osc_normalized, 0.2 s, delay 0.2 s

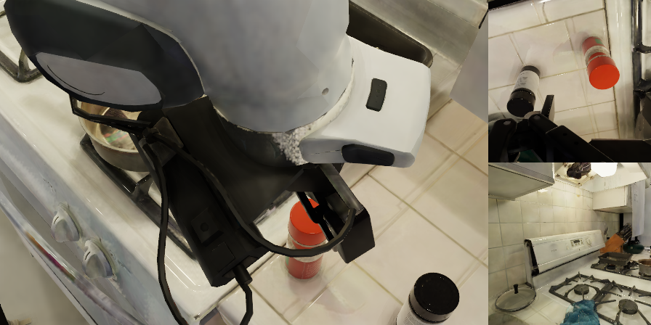R 531 -335 188, 25 3 -97, 5 100 5, 88. Camera 325 -544 659, 31 49 -82, 85 -53 0

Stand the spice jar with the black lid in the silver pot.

[0.074, -0.148, -0.077, -0.005, -0.005, -0.012, -0.99]
